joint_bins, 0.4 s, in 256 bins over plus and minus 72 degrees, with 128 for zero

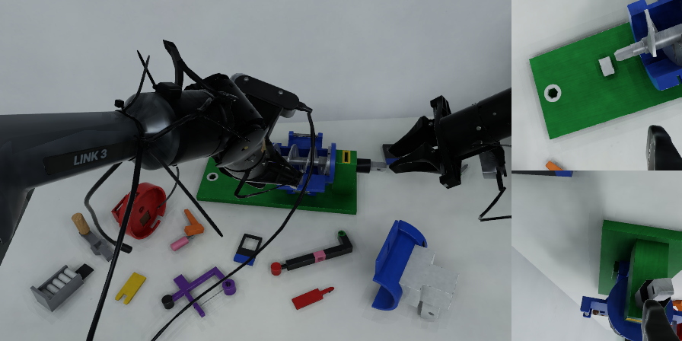R joints -3 121 -80 57 56 55, 442 -171 92, 22 70 -68, -98 15 -16, 23. L joints -38 111 -79 26 35 -28, 405 44 118, 55 -7 -83, -43 -88 -21, 14. Camera -12 20 547, 69 4 -72, 0 -100 -5

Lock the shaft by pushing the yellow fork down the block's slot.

128 128 128 128 128 128 59 134 121 141 117 129 144 56
